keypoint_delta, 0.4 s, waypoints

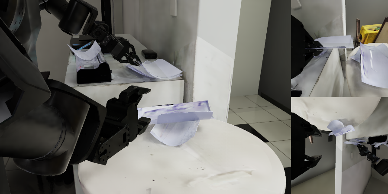R 0 249 618, 51 -1 86, 0 -100 -1, 70. L -32 265 1123, 72 63 29, -62 77 -14, 4. Camera 462, 0 35 94, 100 0 0

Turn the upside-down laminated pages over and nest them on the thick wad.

R498501499500504500501495500 L495492581489498526482505529
